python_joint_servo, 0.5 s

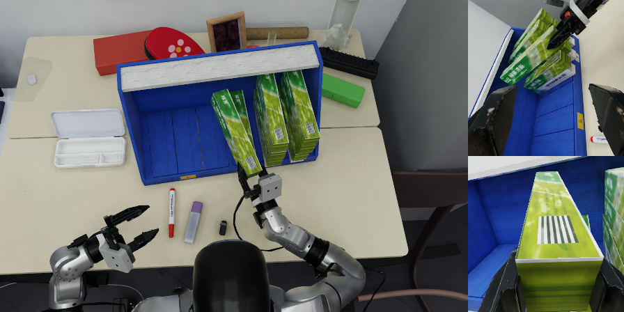R joints -31 -46 41 -28 55 -1 -36, 343 -49 182, 93 37 8, 38 -91 -15, 36. L joints 25 63 49 -27 -42 -24 -64, 190 166 253, 52 -84 -17, -58 -20 -79, 59. Camera -12 6 1035, 40 -3 -91, -3 -100 1
right.servo_j([-0.536, -0.803, 0.723, -0.496, 0.962, -0.017, -0.632])
right.gripper.move(0.036)
left.servo_j([0.430, 1.091, 0.857, -0.471, -0.740, -0.421, -1.114])
left.gripper.move(0.059)

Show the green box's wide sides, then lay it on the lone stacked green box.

right.servo_j([-0.733, -0.672, 0.740, -0.328, 1.007, 0.222, -0.859])
right.gripper.move(0.022)
left.gripper.move(0.060)
